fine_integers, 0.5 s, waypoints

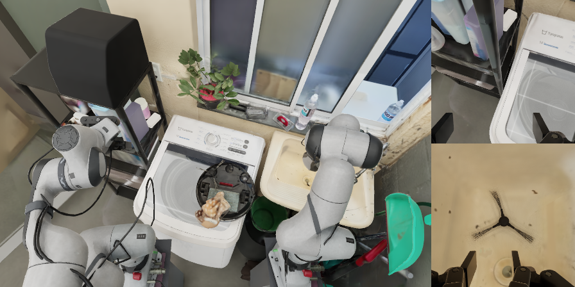R 463 -621 181, -8 -41 -91, -96 28 -4, 42. L 350 389 593, 47 1 -88, 0 -100 -1, 88. Camera -171 9 1438, 53 -1 -85, -1 -100 1
46347,-62124,18112,16689,-22444,4077,4242,34996,38891,59333,-30421,-8,-7578,8806

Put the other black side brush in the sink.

44219,-47182,30563,19841,-21660,2568,4193,34997,38890,59336,-30421,-8,-7578,8809
